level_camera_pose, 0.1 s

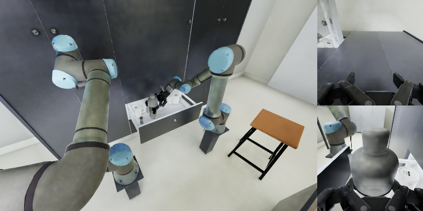R -45 663 808, -68 50 -54, -62 0 78, 85. L -428 388 656, -23 87 43, -88 0 -47, 88. Camera 821, 0 63 78, 100 0 0
R489666452432550446438500578085 L393597414477587543412500453088

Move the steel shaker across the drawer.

R489667452432550446438500578045
